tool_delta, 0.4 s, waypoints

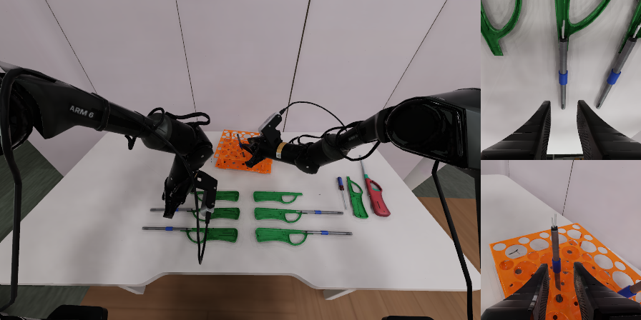R 29 384 466, -69 33 65, 63 -19 75, 23. L -184 422 266, -44 90 0, -1 -1 -100, 23. Camera 479, 0 70 71, 100 -1 0

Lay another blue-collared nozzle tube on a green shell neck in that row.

R493496529500498502501 L500500500500500500501
